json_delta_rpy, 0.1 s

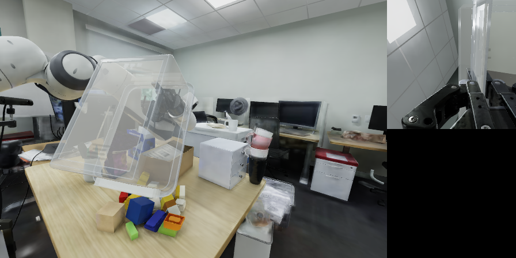R 475 -209 398, -84 -21 50, -47 -17 -87, 13. Camera 130 -592 351, 81 56 -18, 57 -82 4

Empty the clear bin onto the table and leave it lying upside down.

{"arm": {"grip": 0.00}}
